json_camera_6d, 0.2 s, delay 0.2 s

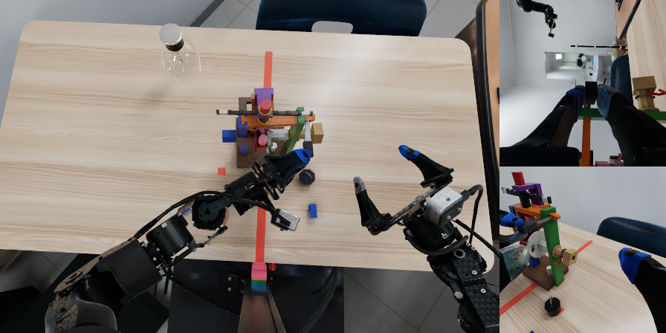R 223 -4 546, -54 -82 18, 84 -53 13, 92. L 101 -20 565, 85 -51 8, 3 21 98, 12. Camera 762, 0 -22 -98
{"right": {"position": [0.223, -0.004, 0.546], "rotation": [0.011, -0.224, -0.975, 0.839, -0.529, 0.131], "gripper": 0.092}, "left": {"position": [0.101, -0.020, 0.565], "rotation": [0.520, 0.831, -0.197, 0.033, 0.211, 0.977], "gripper": 0.012}}

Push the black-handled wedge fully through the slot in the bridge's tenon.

{"right": {"position": [0.223, -0.004, 0.546], "rotation": [0.011, -0.224, -0.974, 0.838, -0.529, 0.131], "gripper": 0.092}, "left": {"position": [0.101, -0.024, 0.566], "rotation": [0.510, 0.837, -0.197, 0.030, 0.212, 0.977], "gripper": 0.000}}
